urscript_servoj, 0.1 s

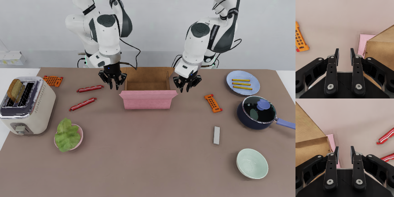R joints -6 -14 30 -133 3 127 34, 454 -192 162, 14 -2 -99, -17 -99 0, 28. L joints -8 -6 -23 -124 -2 120 -32, 462 165 155, 2 1 -100, 9 -100 -1, 29. Camera 1052 -32 900, -58 1 -81, 0 100 2
servoj([-0.1015, -0.2434, 0.5244, -2.3205, 0.0508, 2.2158, 0.5870]) # right
rq_move(173) # right
servoj([-0.1420, -0.1030, -0.4051, -2.1719, -0.0329, 2.0988, -0.5665]) # left
rq_move(172) # left

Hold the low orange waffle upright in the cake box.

servoj([-0.1139, -0.3309, 0.4692, -2.3846, 0.0985, 2.1435, 0.6235]) # right
rq_move(172) # right
servoj([-0.1160, -0.1580, -0.3619, -2.2549, -0.0604, 2.1133, -0.5222]) # left
rq_move(173) # left
